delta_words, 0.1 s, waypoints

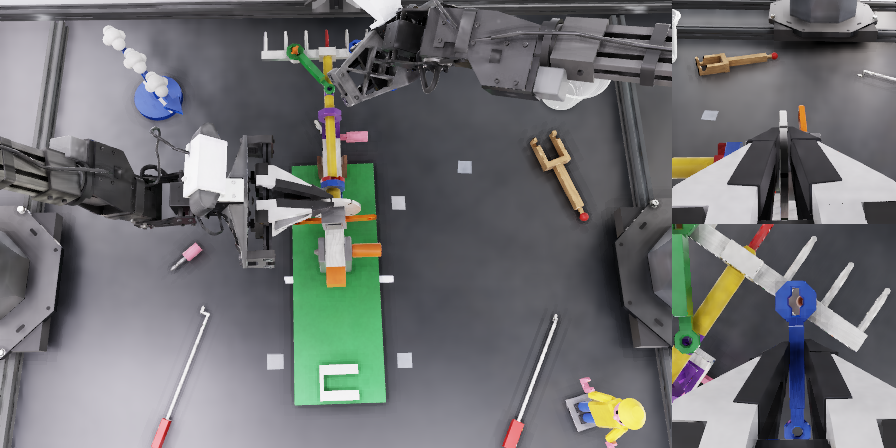R 40 661 410, -29 86 42, 79 -3 61, 7. L -24 668 225, 99 12 4, 4 -1 -100, 4. Camera 800, -1 96 29, 100 1 0

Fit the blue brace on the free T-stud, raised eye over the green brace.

R right 3 down 5 away 3 tipright 1 close 7 L right 0 tipaway 0 close 4
